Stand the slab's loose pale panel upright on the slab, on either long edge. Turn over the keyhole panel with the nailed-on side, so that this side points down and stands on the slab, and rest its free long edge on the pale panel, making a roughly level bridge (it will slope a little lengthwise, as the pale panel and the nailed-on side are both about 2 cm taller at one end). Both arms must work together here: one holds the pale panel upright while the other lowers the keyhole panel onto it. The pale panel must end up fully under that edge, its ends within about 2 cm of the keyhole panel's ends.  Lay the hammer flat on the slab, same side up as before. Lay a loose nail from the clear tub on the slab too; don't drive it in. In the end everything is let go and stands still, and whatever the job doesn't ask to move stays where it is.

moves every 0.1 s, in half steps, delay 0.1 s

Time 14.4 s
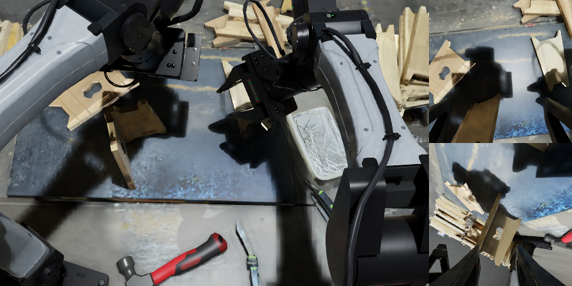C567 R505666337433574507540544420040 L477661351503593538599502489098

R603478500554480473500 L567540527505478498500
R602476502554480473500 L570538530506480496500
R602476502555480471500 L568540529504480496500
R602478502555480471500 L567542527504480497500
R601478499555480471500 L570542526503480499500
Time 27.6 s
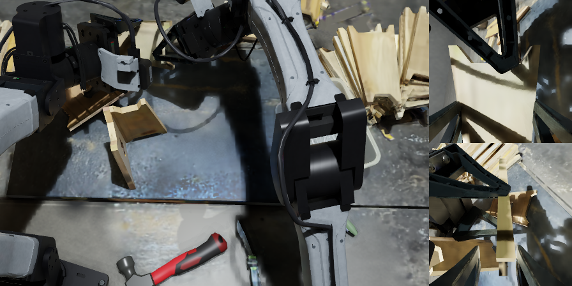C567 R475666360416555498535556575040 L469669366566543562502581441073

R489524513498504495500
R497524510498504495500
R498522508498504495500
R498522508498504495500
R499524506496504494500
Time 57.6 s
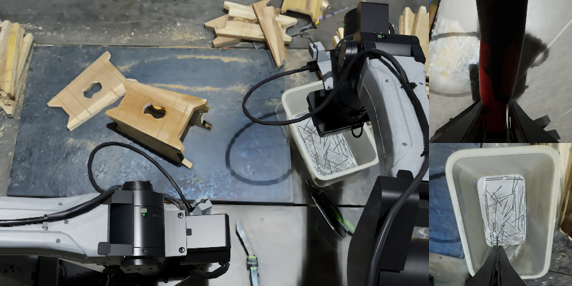C567 R547681333498599512597499525002 L477684276496600500553502415025

R499506502 L510478503502502492490
R500506500 L505486503
R500506500 L502496501
R500506500
R499504502
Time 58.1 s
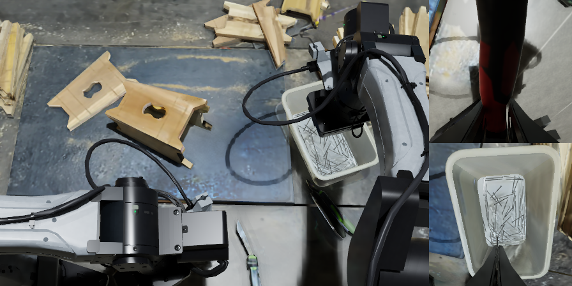C567 R547681333498599512597499525002 L478681276500600501553501415025

R499504502
R499504502
hold
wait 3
R476498490 L485498521498514499490
R452498480 L469496545498526499490
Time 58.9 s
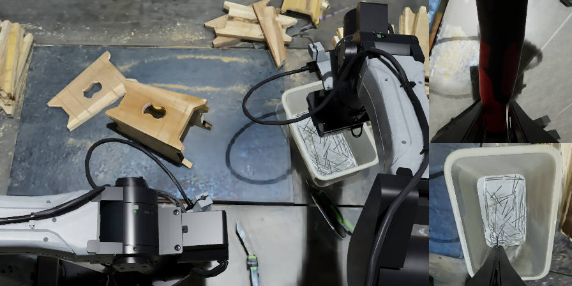C567 R547681333498599511597499525002 L478681276499600501552501414025

R432496471 L454494562498538499490
R423494462 L439498564498546504490
R427484462504506500499 L431504557498554508490
R433482464507508499499 L430508555496556509490
R435488465507510499499 L429508552496554507490
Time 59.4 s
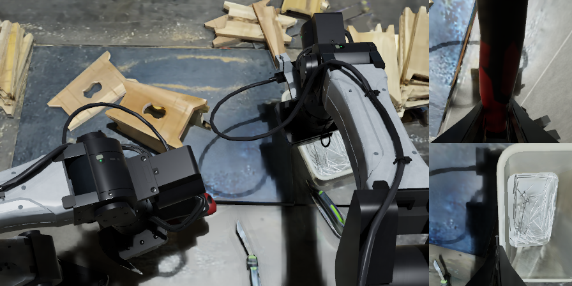C567 R533682329496599509596501529002 L471678290502600502536501407025

R435498465504510500499 L430508550495554506490
R448520470504510500499 L429510545496552504490
R461540476504510500499 L429510543496548504490
R480556486505510498499 L429512539496546504490
R492564498507508499499 L430512537496544504490
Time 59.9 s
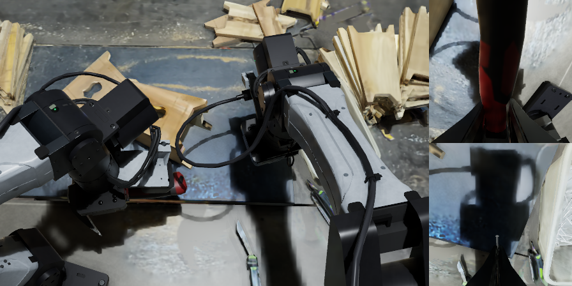C567 R521687322496600509596501528002 L458678304501600503515503401025

R499566506507506499499 L432514538496542503490
R501572507507504499499 L432514538495540502490
R502564505505504498499 L436514539495538502490
R500550504505504498499 L439514541495538502490
R499528506505504498499 L443510547496538498490
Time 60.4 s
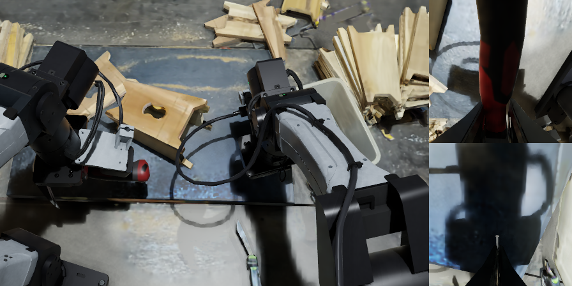C567 R521698322497599510596501526002 L444679313498600502499502400025

R501516503 L444506555499538497490
R502510496 L446504560502536496490
R503510490 L446508558502536496490
R504510488498502499514 L453528550502534496490
R504510488498504499513 L460544545502530496490
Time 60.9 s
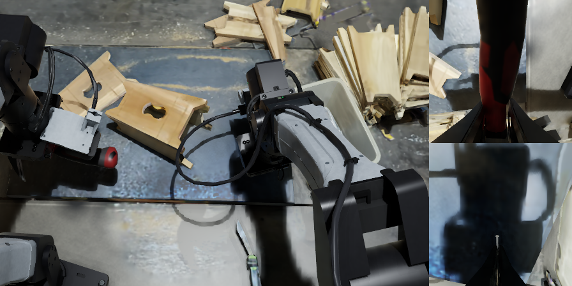C567 R520700324496599513597500526004 L430681324498600501481501402025

R503508490498502499510 L479564530502522496490
R500504496 L492582516500514496490
R501470498 L502588501498508495490
R499438497 L503584499498504495490
R498422499 L503568504
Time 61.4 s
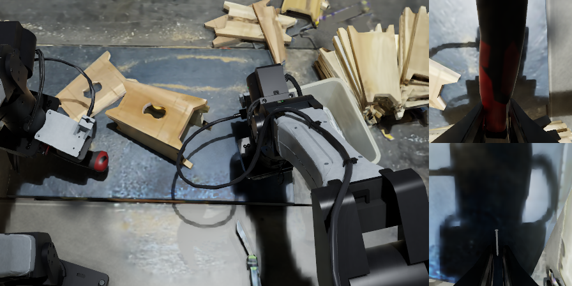C567 R521701322497599511597500525014 L427692328498600501471500404025

R497398505 L503552504
R498388504 L504540502
R500400496 L504530496
R501400489 L504528491496498494490
R504398484 L504526487496498496490
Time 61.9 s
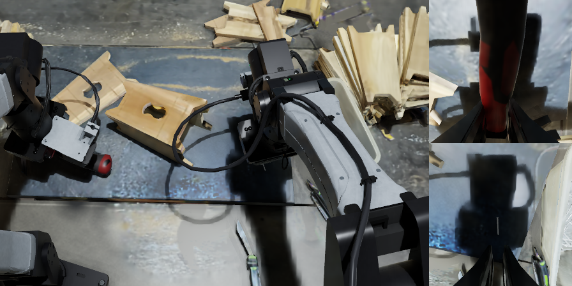C567 R521686324497599513597500525014 L426698330498600504470503405025

R504404484 L504524484494498495490
R503428486 L504522482494498495490
R504456484 L504520482494498495490
R504474484 L504518482494498495490
R501478489 L504518482492498494490
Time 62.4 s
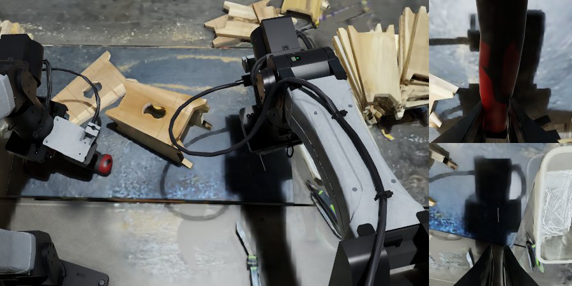C567 R521675323497599512597500525014 L426699330498600505470504405025

R500476496 L503518481492498494521
R501476498 L504514482494498495521
R499476502 L506508487496498496518
R499480502 L507506490
R499490502 L505504494
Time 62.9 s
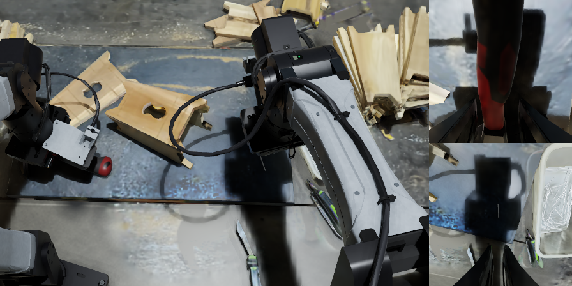C567 R521673322497599511597500525014 L426701329499600503471502404045

L505504494
L503474495
L503442495
L501418498
L501398503
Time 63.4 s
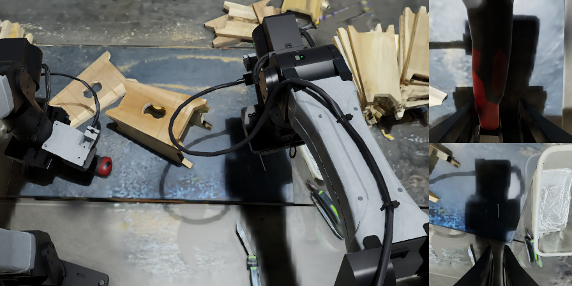C567 R521672322497599512597500525014 L427698328500600501471501404045

L500398496
L500408487
L502434483
L502442483
L501448485
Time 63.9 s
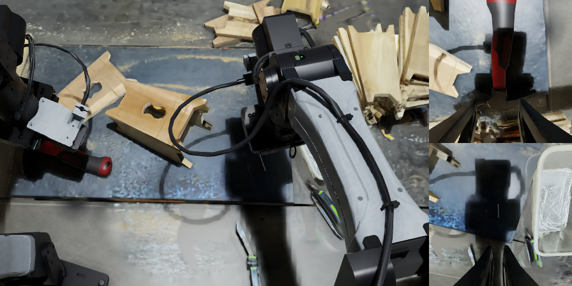C567 R521672322497599512597500525014 L427682329500600502471502404045

L500444491
L501448494
L501456494
L501462494
L500464496
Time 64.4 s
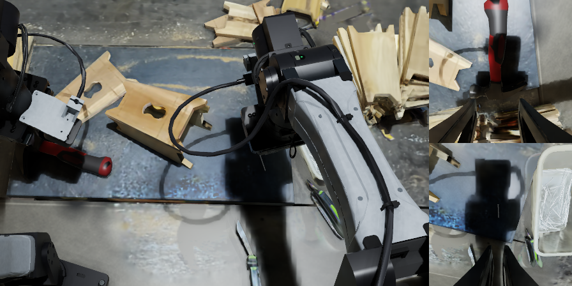C567 R521672322497599512597500525014 L427676328500600501471501404045

L499464497
L498462499
L500466500
L501472498
L501478498
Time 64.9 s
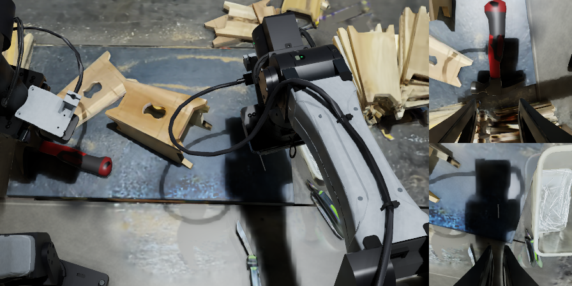C567 R521672322497599512597500525014 L427672328500600500471500404045

L501482498
L499482502
L499482502
L499482502
L499484502
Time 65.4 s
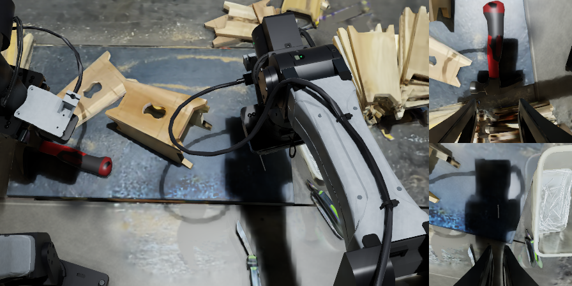C567 R521672323497599512597500525014 L427672328500600500471500404045

L499490502
L500496500
hold
hold
hold
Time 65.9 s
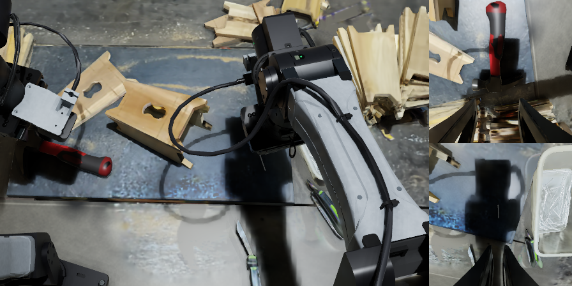C567 R521672323497599512597500525014 L427670328500600502472502404045

hold
hold
hold
hold
hold
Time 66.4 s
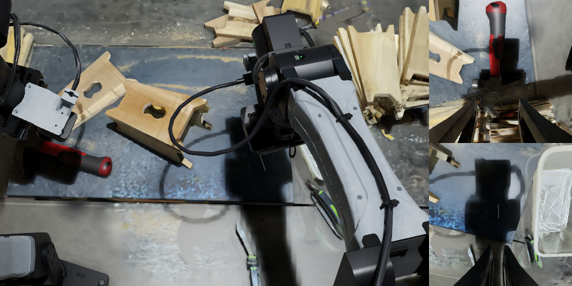C567 R521672323497599512597500525014 L427670328500600502472502404045

hold
hold
hold
hold
hold
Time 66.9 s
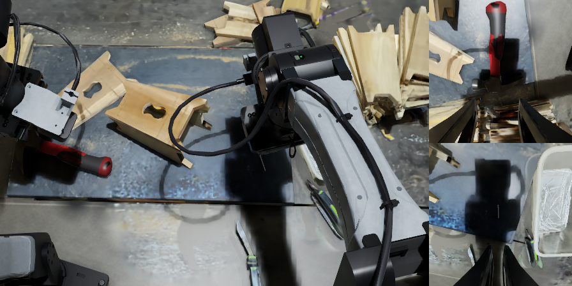C567 R521672323497599512597500525014 L427670328500600502472502404045

hold
hold
hold
hold
hold
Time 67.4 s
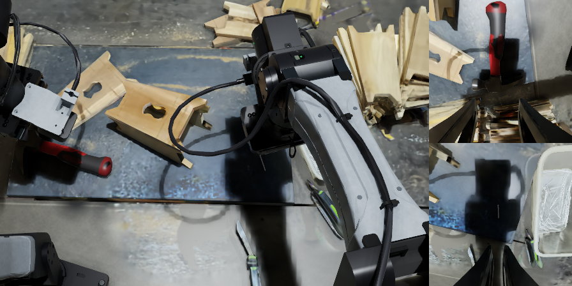C567 R521672323497599512597500525014 L427670328500600502472502404045

done
